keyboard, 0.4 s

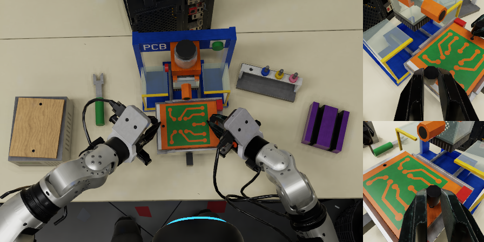R 67 833 244, -68 39 62, 67 -1 74, 13. L -56 810 233, 57 52 63, 75 -1 -67, 13. Camera 938, 0 96 28, 100 0 0

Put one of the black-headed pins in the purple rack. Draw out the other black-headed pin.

R> a8 f1 x13 L> a21 r5 s6 x13
